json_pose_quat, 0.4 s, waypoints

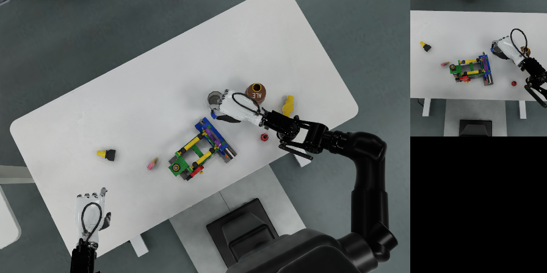R 510 -76 151, 4 84 -55, 85 26 46, 18, tips -66 136 178, -68 171 195, -65 125 143, -84 131 131, -103 137 120. L 417 345 254, 4 -38 -93, 92 -35 18, 62, tips 37 100 195, 39 192 208, 45 124 155, 66 127 146, 87 134 139. Camera 343 54 1395, 9 -5 -99, -48 -88 0
{"right": {"position": [0.510, -0.076, 0.151], "rotation": [0.217, -0.435, -0.764, -0.423], "gripper": 0.018, "thumb": [-0.066, 0.136, 0.178], "index": [-0.068, 0.171, 0.195], "middle": [-0.065, 0.125, 0.143], "ring": [-0.084, 0.131, 0.131], "little": [-0.103, 0.137, 0.120]}, "left": {"position": [0.417, 0.345, 0.254], "rotation": [0.170, 0.817, 0.544, -0.091], "gripper": 0.062, "thumb": [0.037, 0.100, 0.195], "index": [0.039, 0.192, 0.208], "middle": [0.045, 0.124, 0.155], "ring": [0.066, 0.127, 0.146], "little": [0.087, 0.134, 0.139]}}

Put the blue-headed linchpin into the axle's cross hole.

{"right": {"position": [0.515, -0.060, 0.149], "rotation": [0.374, -0.471, -0.684, -0.413], "gripper": 0.000, "thumb": [-0.067, 0.136, 0.178]}, "left": {"position": [0.417, 0.345, 0.255], "rotation": [0.170, 0.817, 0.543, -0.091], "gripper": 0.067, "thumb": [0.038, 0.101, 0.195], "index": [0.039, 0.191, 0.208]}}
